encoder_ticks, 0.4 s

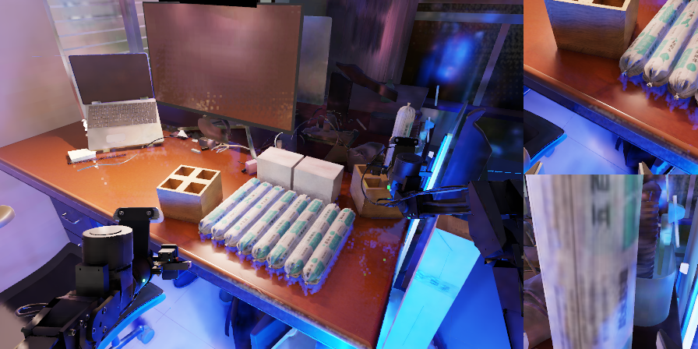R joints 5 135 97 39 21 0, 675 -306 152, 96 -28 -2, -28 -96 0, 72. L joints -3 38 27 -14 -3 -1, 288 295 158, 89 0 -45, 0 -100 0, 52. Camera -127 79 588, 85 2 -53, 2 -100 -1
2109,3584,3153,2486,2290,2043,72,2018,2481,2360,1894,2018,2035,52

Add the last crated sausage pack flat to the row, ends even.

2102,3618,3211,2459,2281,2043,72,2018,2481,2360,1894,2018,2035,52
